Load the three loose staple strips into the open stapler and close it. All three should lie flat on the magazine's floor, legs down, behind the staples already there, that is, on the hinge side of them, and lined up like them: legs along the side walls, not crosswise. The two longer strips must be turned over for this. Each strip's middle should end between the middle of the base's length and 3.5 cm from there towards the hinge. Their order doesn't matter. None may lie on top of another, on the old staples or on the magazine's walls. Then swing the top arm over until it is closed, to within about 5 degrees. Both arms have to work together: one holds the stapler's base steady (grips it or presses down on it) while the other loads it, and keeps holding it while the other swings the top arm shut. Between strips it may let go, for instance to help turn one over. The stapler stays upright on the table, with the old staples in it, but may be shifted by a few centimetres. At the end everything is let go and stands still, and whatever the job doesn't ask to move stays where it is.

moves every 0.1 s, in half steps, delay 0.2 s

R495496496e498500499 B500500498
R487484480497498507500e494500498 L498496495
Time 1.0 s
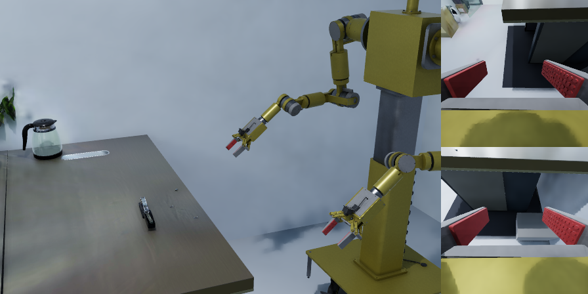C520 R510707808429566476466497594084e643652861 L586709610430566473465501594085e721653656 E500539

R471464469494496515500e491500501 L498496495
R461448457491494518500e483498500 L497498497
R450426442489492523500e477498498
R449412428487488527500e473498498
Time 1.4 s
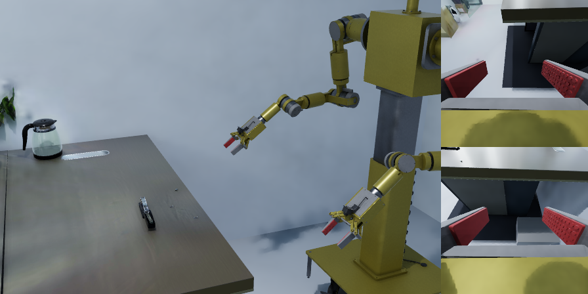C520 R507704806425561474466497594084e642652861 L586709610430566473465501594085e721653656 E500539

R454398415486484531500e470496499
R463388402482480534500e468496500
R481384389482474534500e466494500
R499380375483468532500e462494498
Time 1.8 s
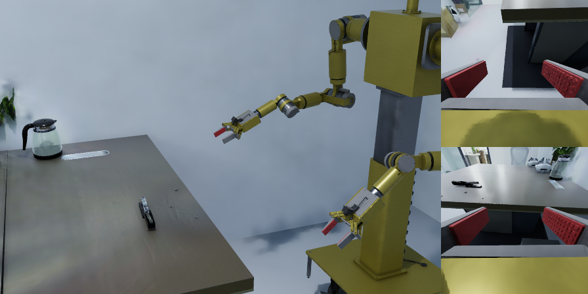C520 R496684792417542463459499591084e637652861 L586709610430566473465501594085e721653656 E500539

R521382369482464529500e460492499
R545394367483460528500e461492500
R568408365486456525500e461490500
R587424371489452522500e460490497
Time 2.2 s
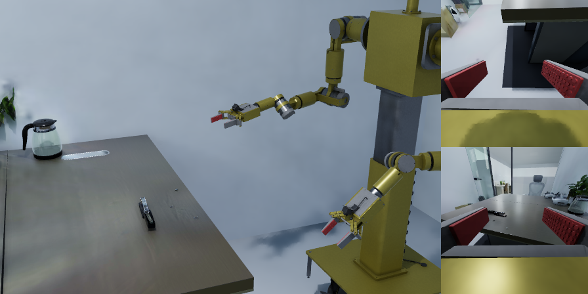C520 R496655764423511437437498578084e628650861 L586709610430566473466501594085e721653656 E500539

R605446380493450519500e463490496
R617466393497450514500e464488499
R621482410501452509500e466488500
R624498424504452506500e468488498
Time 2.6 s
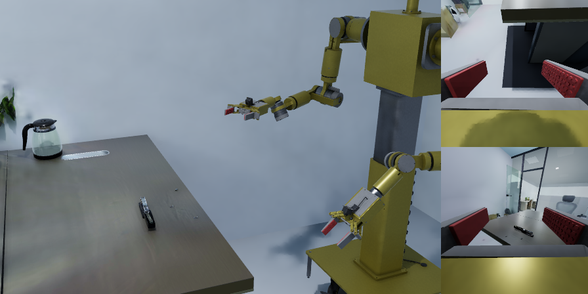C520 R516640737449495414414492551084e620648861 L586709610430566473466501594085e721653656 E500539

R620510442506456502500e470488499
R607520458508460501500e474490501
R590524473508468501500e479490498
R574522482507474498500e483492500
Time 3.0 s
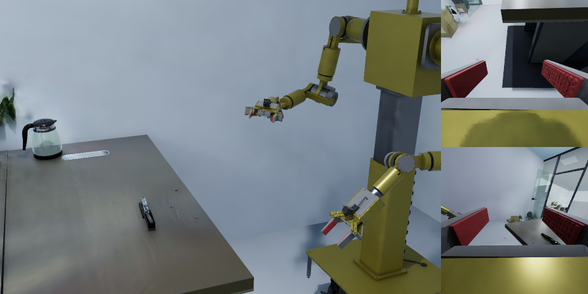C520 R542640723482496402403487519084e614646861 L586709610430566473466501594085e721653656 E500539

R558518488505480498500e487494499
R533510493504488500500e492496499
R512504496e496498499
R503500497
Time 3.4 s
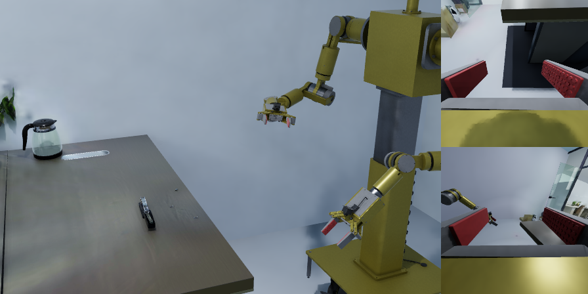C520 R556644719499501400401487501084e611645861 L586709610430566473466501594085e721653656 E500539

R503500497
R505500498
R505498498
R504500495
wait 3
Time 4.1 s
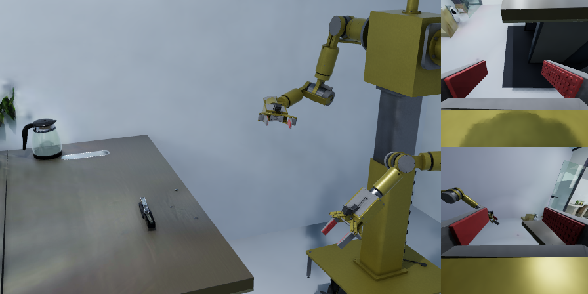C520 R556644719500502400401487500084e610644861 L586709610430566473466501594085e721653656 E500539

hold
R504498500e503500499
R517494500500494500500e497498501
R535490499503488499500e490494505
R549488500506484500500e484490509
R563488503510480502500e479488511
R574492508514476501500e474484511
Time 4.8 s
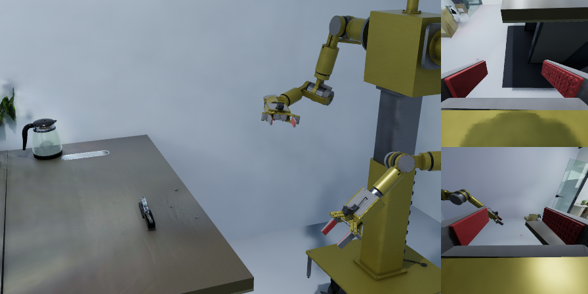C520 R562643719506503400401488493084e609644862 L586709610430566473466501594085e721653656 E500539

R580500516519474501500e471480514
R580512525524474499500e468478515
R582526537530474501500e467476517
R576538547535476503500e467474519
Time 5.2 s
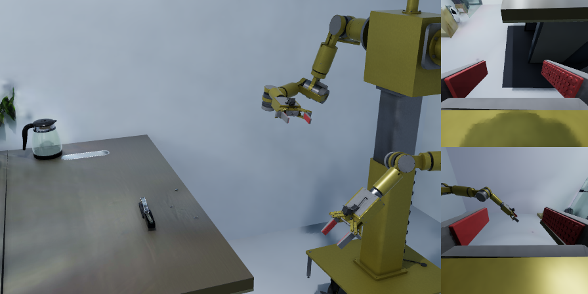C520 R579642721525515404404491474084e604640864 L586709610430566473466501594085e721653656 E500539

R564546557540482503500e466470521
R548554568543488506500e467470524
R534564582546490507500e467468524
R516566590548496508500e468466522
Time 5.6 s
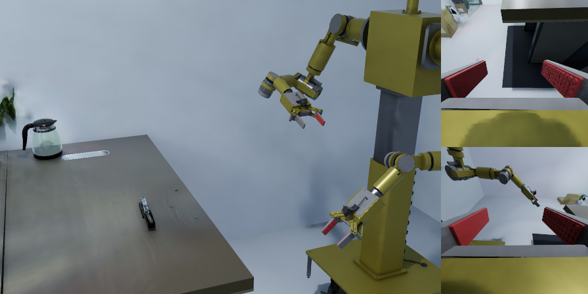C520 R595651732539541418410501457084e596634868 L586709610430566473466501594085e721653656 E500539

R497566595549504513500e470464523
R479560597548510514500e472464521
R466550598545514516500e473466520
R456540597542518519500e476466518
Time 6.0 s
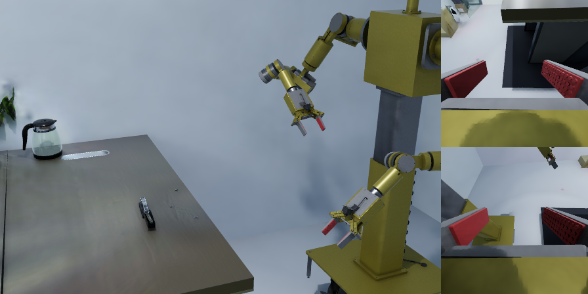C520 R598666752536570439409511459084e590627873 L586709610430566473466501594085e721653656 E500539

R449530587536520518500e478468517
R446522582531520519500e483470517
R447514574526522517500e485474516
R453506561520520514500e489478513
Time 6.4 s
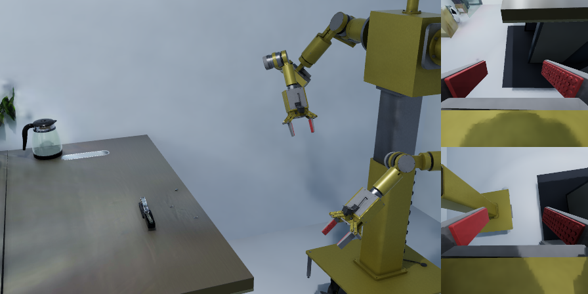C520 R588674772519590460403509476084e585621877 L586709610430566473466501594085e721653656 E500539

R461502551516516513500e490482509
R472500534512512509500e493488506
R484500519506506507500e497492503
R493498506e499496504
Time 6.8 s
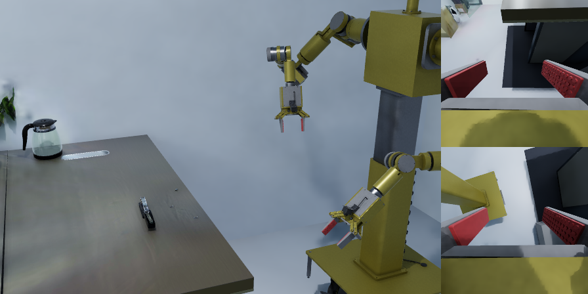C520 R579676784505596472400502491084e582616879 L586709610430566473466501594085e721653656 E500539

hold
hold
hold
hold
